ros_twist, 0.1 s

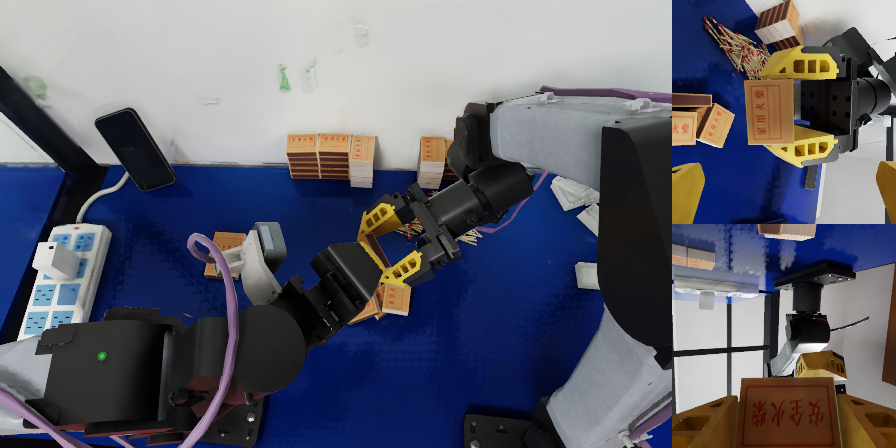R 192 -7 137, -47 82 -32, -86 -51 -5, 48. L 139 23 181, 69 -54 -48, 22 -47 85, 92. Camera -12 -13 619, 45 11 -89, 11 -99 -7

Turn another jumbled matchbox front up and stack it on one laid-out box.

right_twist: {linear: {x: 0.000, y: -0.002, z: -0.004}, angular: {x: 0.00, y: 0.00, z: 0.00}}
right_gripper: {position: 0.038}
left_twist: {linear: {x: 0.000, y: 0.000, z: 0.000}, angular: {x: 0.00, y: 0.00, z: 0.00}}
left_gripper: {position: 0.092}
